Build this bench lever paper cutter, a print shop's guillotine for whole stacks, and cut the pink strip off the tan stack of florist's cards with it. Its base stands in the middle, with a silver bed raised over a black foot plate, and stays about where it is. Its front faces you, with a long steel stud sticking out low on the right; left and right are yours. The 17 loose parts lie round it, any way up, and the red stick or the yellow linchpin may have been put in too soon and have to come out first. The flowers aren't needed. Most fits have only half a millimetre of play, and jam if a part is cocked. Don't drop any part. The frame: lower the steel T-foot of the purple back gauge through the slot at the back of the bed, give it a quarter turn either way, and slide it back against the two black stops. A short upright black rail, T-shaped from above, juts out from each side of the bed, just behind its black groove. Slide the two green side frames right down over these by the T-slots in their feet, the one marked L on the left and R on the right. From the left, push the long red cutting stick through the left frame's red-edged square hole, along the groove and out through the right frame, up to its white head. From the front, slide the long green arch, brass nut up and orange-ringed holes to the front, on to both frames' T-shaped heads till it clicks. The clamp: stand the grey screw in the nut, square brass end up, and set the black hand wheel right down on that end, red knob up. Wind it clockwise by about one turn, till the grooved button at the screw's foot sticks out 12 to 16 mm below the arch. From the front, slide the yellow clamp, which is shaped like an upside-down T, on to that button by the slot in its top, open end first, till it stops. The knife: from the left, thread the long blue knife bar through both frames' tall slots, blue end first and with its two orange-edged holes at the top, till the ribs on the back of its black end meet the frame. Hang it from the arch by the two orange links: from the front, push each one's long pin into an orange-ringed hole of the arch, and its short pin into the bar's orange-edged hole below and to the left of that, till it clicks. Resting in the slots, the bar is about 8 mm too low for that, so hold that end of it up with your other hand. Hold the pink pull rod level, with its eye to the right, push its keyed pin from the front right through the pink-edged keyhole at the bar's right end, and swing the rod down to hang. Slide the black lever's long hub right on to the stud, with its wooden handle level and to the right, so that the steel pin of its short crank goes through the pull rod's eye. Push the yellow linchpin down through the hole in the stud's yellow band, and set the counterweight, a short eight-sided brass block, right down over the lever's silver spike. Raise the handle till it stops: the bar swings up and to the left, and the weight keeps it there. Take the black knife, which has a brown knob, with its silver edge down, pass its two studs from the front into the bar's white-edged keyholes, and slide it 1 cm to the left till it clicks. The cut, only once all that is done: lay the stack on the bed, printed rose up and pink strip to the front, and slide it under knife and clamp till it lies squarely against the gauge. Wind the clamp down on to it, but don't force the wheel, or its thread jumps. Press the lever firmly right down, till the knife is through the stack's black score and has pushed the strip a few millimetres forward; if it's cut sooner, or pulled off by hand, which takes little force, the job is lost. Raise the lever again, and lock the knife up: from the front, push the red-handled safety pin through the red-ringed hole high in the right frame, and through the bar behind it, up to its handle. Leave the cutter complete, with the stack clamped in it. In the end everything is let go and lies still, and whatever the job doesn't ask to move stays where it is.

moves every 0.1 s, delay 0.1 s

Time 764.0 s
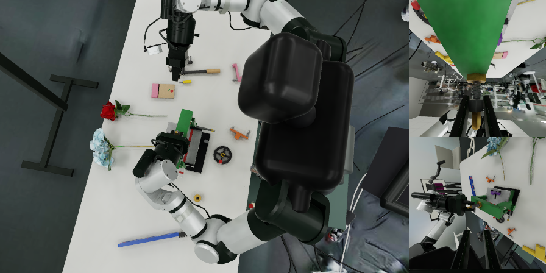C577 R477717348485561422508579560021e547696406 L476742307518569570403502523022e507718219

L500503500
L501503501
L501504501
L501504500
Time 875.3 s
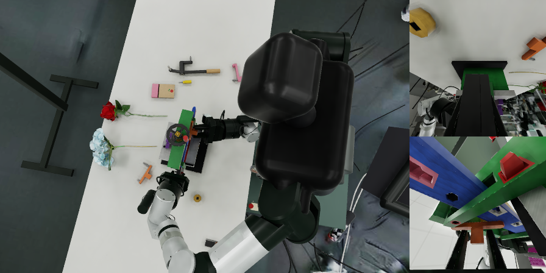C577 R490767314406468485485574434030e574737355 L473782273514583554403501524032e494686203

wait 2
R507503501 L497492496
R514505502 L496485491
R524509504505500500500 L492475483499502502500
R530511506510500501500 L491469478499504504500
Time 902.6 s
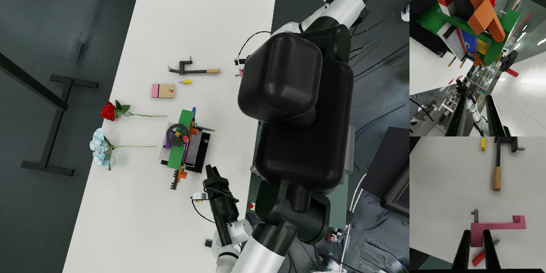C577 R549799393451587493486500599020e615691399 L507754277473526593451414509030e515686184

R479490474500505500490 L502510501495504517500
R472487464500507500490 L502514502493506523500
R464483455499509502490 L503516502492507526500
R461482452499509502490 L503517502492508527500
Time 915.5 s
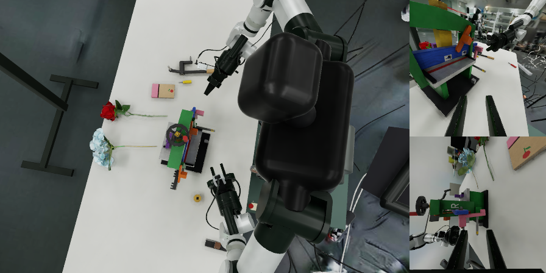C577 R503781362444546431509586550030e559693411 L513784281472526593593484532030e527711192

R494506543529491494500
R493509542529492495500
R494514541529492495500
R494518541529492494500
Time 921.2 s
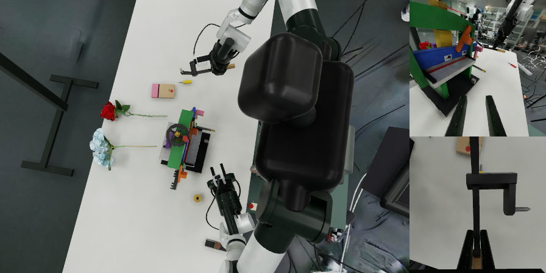C577 R515787392474596494477500597010e558674416 L513784281472526593593484532030e527711192

R543487454499475501490
R538494449498472500490
R536498450499471500490
R534500447499470501490
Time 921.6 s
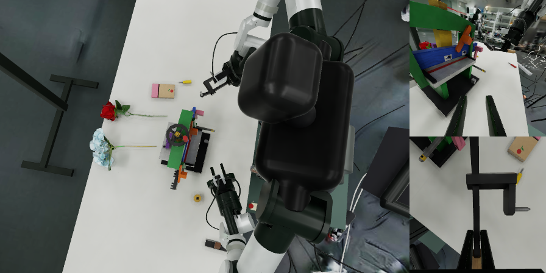C577 R530783373476596484442499582010e564672417 L513784281472526593593484532030e527711192

R534500446499470500490
R527504451498473500490
R519508455498476501490e492532493
R504518464499479501490e488535489
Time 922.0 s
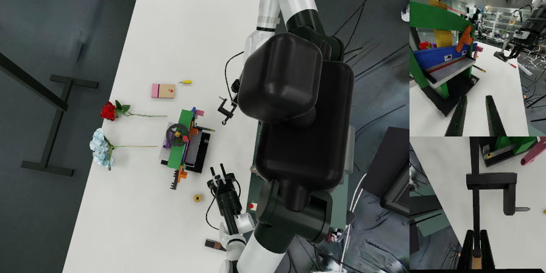C577 R542784354483596476414498551010e560681415 L513784281472526593593484532030e527711192

R495526469498483499490
R483531479499487500490
R479531483499489501490
R483523489499492501490
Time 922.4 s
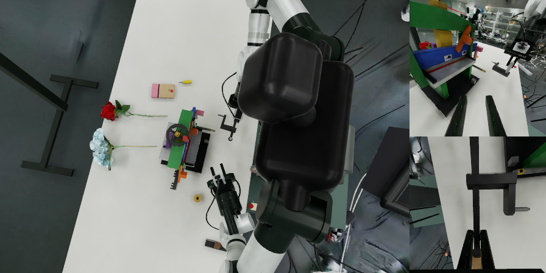C577 R539795344490595472405499530010e553693410 L513784281472526593593484532030e527711192

R488514491499495501490e494513491
R495506495e502508497
R499502497
hold
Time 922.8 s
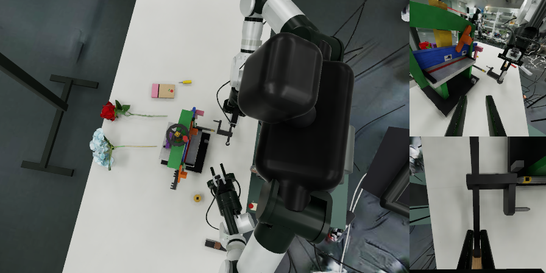C577 R535800341491595470403498524010e549697406 L513784281472526593593484532030e527711192

hold
hold
R500499499500500499490
R501498499501499498490
R500498499
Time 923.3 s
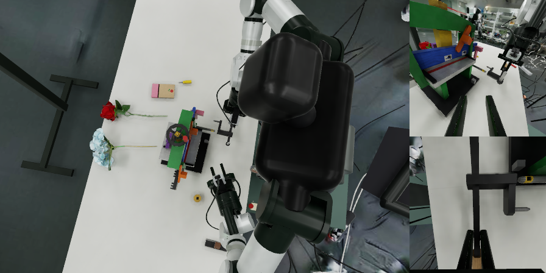C577 R535800341492595471403499524010e549697406 L513784281472526593593484532030e527711192

R499499499
R499500500e505503501
R498500500e506503501
R498500501
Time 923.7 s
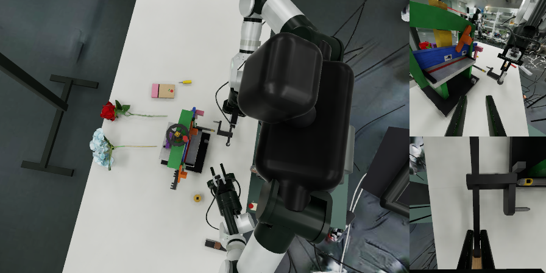C577 R534799341493595471403499523010e548697406 L513784281472526593593484532030e527711192

R498500502
R497500502
R496500502
R495499502
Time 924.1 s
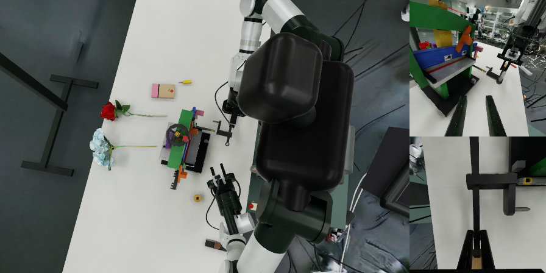C577 R534799341493595471403500523010e549698406 L513784281472526593593484532030e527711192

R496499501
R496500501
R497500501
R497500501
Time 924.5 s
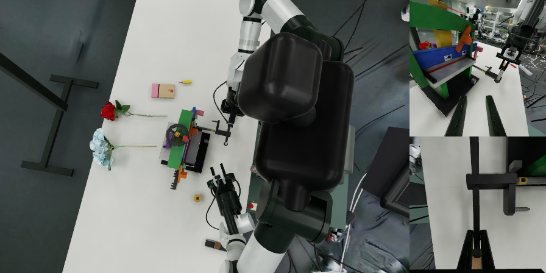C577 R532799341493596471403500523010e548697406 L513784281472526593593484532030e527711192

R497500501
R497500501
R497499500e503502501
R497499500e503502501
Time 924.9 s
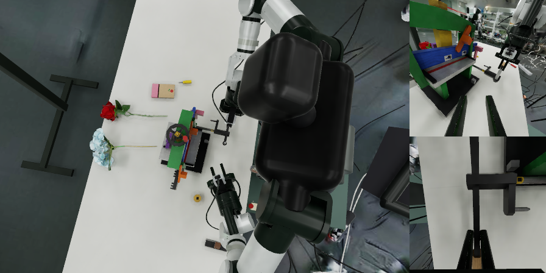C577 R531799342493596471403500523010e548697406 L513784281472526593593484532030e527711192

R497500501
R496500501
R496500501
R496499501
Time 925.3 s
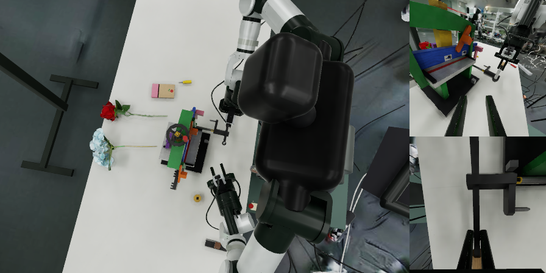C577 R530799342493596471403500523010e548697406 L513784281472526593593484532030e527711192

R496499501
R496500500
R497500500
R497500500
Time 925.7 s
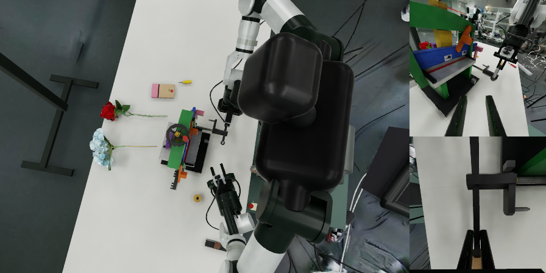C577 R529799342493596471403500523010e547697406 L513784281472526593593484532030e527711192

R497500500
R497500500
R498500500
R497499500
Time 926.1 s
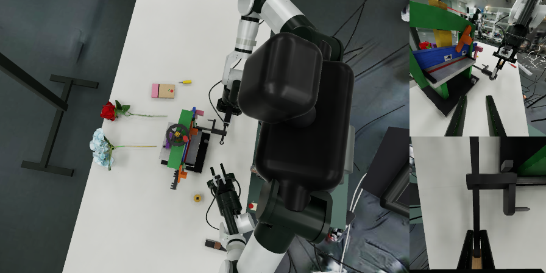C577 R528799343493596471403500523010e547697406 L513784281472526593593484532030e527711192

R497499500
R497500500
R496500501
R497500501
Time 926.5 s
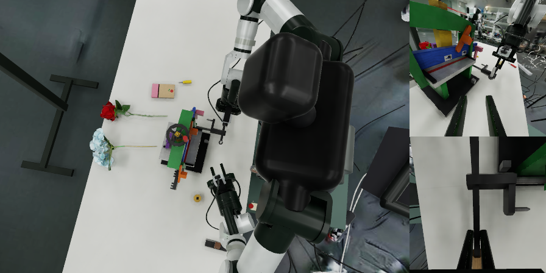C577 R527799343493596471403500523010e546696405 L513784281472526593593484532030e527711192

R497500500
R497500500
R497500500
R497500500
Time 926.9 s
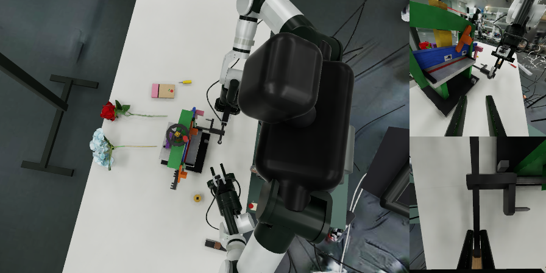C577 R526799343493596471403500523010e545696405 L513784281472526593593484532030e527711192

R497500500
R497500501
R497500500
R497500500
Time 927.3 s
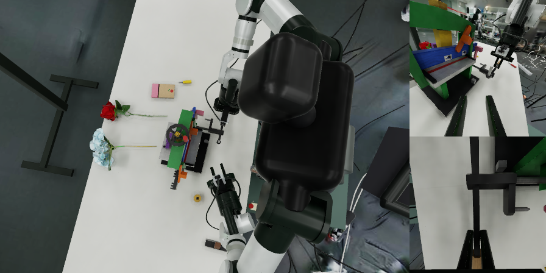C577 R525799343493595471403500523010e545696405 L513784281472526593593484532030e527711192

R497500500
R497499501
R497499501
R497500501
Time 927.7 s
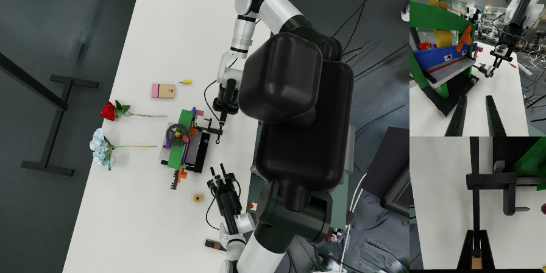C577 R524799344493596471403500523010e544695405 L513784281472526593593484532030e527711192

R497500500
R497500500
R497500500
R497500500
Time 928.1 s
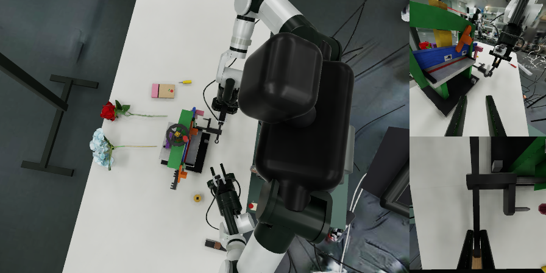C577 R522799344493596471403500523010e543695405 L513784281472526593593484532030e527711192

R497500500
R497500500
R497500501
R497500501
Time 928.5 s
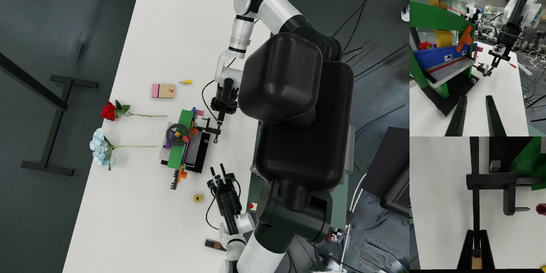C577 R521799344493596471403500523010e543695404 L513784281472526593593484532030e527711192

R497500500e502502500
R497500500e503502500
R498500500
R497500501
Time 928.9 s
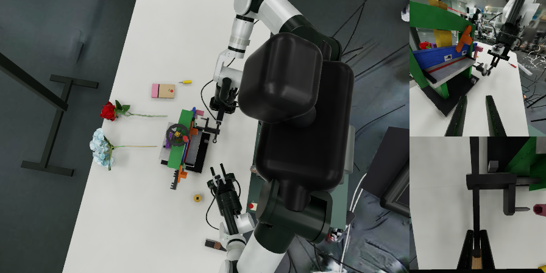C577 R520799344493595471403500523010e543695404 L513784281472526593593484532030e527711192

R497500501
R496500501
R497500500
R497500500
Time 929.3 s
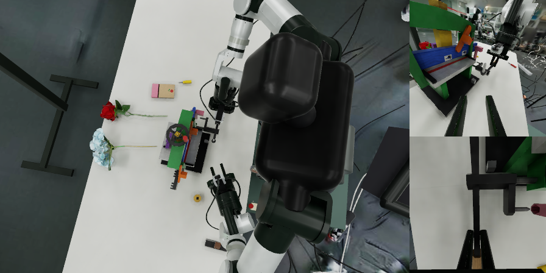C577 R519799345493595471403500523010e543695404 L513784281472526593593484532030e527711192

R497500500
R497500501
R497500501
R497500501
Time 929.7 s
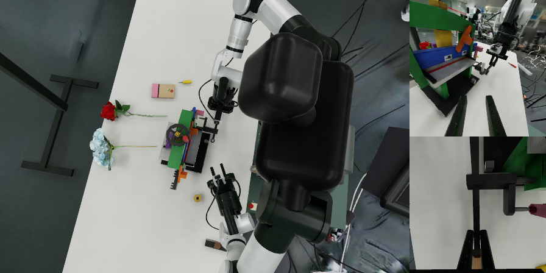C577 R518799345493595471403500523010e542695404 L513784281472526593593484532030e527711192

R497500500
R497500500
R497500500
R497500501
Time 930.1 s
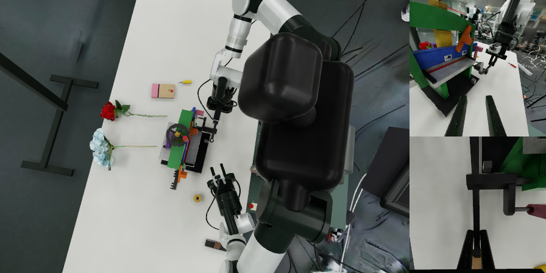C577 R517799345493595471403500523010e541694404 L513784281472526593593484532030e527711192

R497500501
R497500501
R497500500
R497500500
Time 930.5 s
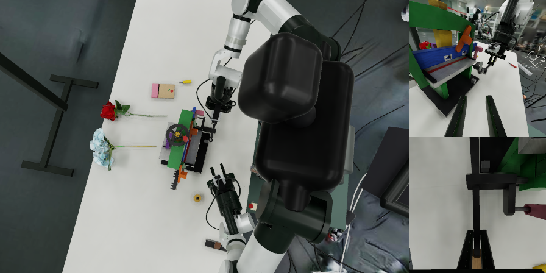C577 R516799345493595471403500523010e541694404 L513784281472526593593484532030e527711192

R497500501
R497500501
R497500501
R497500500
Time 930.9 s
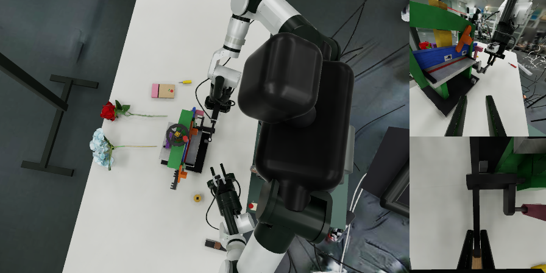C577 R515799346493595471403500523010e540694403 L513784281472526593593484532030e527711192

R497500500
R497500501
R497500501
R496500501
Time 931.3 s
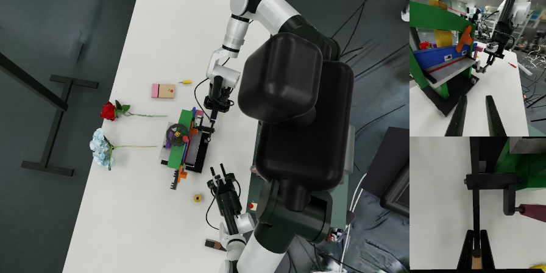C577 R514799346493595471403500523010e540694403 L513784281472526593593484532030e527711192

R497500500
R497500500
R497500500
R497500501
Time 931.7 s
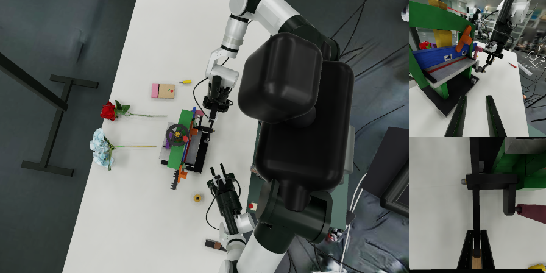C577 R513799346493595471403500523010e539693403 L513784281472526593593484532030e527711192

R496499501
R497499500
R496500500e502503500
R496500501e503503500
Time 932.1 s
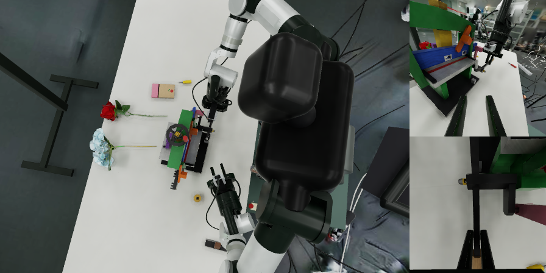C577 R512799346493596471403500523010e538693403 L513784281472526593593484532030e527711192

R497500501
R497500501
R498500500
R498500500
